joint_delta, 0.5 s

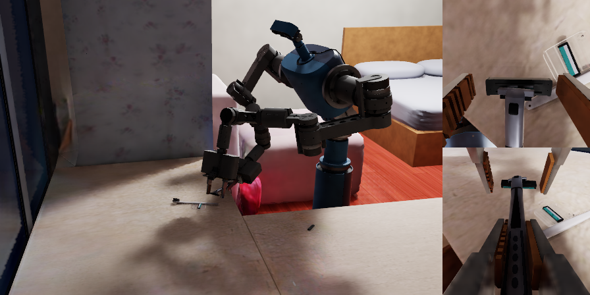R joints -15 106 -55 -35 41 90, 441 119 66, 78 54 -32, 57 -82 -1, 11. L joints -22 104 -39 -62 84 -91, 503 163 70, 24 19 -95, 59 -81 -2, 56. Camera 1032 1677 835, -32 -88 -34, -94 34 0

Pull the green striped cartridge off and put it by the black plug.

R500500500500500500489 L495503519480492521494
